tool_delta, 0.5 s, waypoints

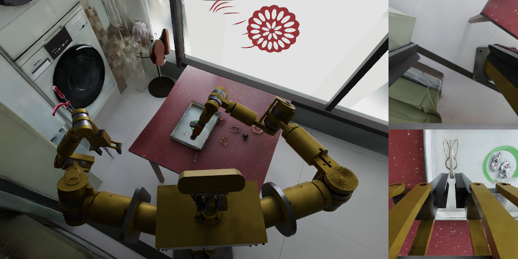R -16 1155 603, -23 97 11, 45 0 89, 9. L -466 1127 486, 1 100 -2, 100 -1 6, 91. Camera 1217, -1 87 49, 100 1 0

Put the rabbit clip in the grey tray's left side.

R498498526500500500491 L500500500500500500500
